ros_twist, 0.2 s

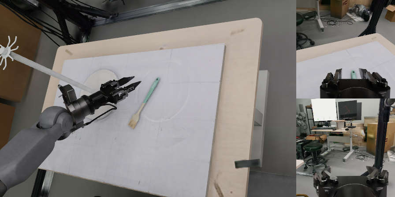R 419 -317 139, 93 27 -26, 28 -96 -1, 88. L 446 447 78, 65 -47 -60, -48 -86 15, 43. Camera 153 -212 869, 23 58 -78, 16 -81 -56

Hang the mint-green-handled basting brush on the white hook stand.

right_twist: {linear: {x: 0.000, y: 0.000, z: 0.000}, angular: {x: 0.00, y: 0.00, z: 0.00}}
right_gripper: {position: 0.088}
left_twist: {linear: {x: 0.003, y: -0.082, z: -0.011}, angular: {x: 0.43, y: 0.89, z: -0.58}}
left_gripper: {position: 0.038}
